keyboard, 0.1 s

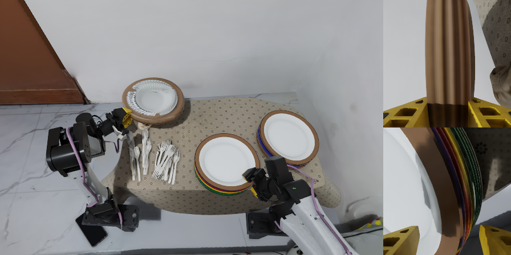R 246 893 284, -37 86 35, 56 51 -65, 54. L -242 826 553, 75 8 65, -4 100 -7, 29. Camera 965, 2 86 51, 100 -2 0

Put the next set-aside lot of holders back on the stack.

R> d5 r15 w2 e1 L> x29
